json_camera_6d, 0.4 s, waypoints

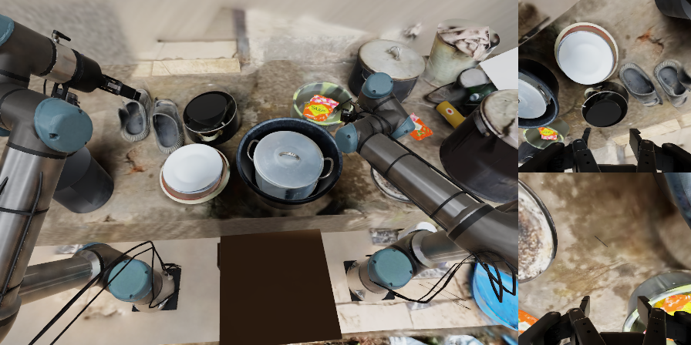R 382 -184 1024, 15 20 97, -93 -31 21, 66. L -350 -214 691, 27 1 96, -89 -38 25, 55. Camera 906, 0 -54 -84
{"right": {"position": [0.382, -0.184, 1.024], "rotation": [-0.341, 0.930, -0.136, -0.927, -0.309, 0.211], "gripper": 0.066}, "left": {"position": [-0.350, -0.214, 0.691], "rotation": [-0.374, 0.923, 0.092, -0.889, -0.385, 0.249], "gripper": 0.055}}

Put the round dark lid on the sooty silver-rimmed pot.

{"right": {"position": [0.451, -0.069, 1.025], "rotation": [-0.316, 0.948, 0.048, -0.924, -0.318, 0.210], "gripper": 0.066}, "left": {"position": [-0.350, -0.214, 0.692], "rotation": [-0.374, 0.923, 0.091, -0.889, -0.385, 0.248], "gripper": 0.055}}
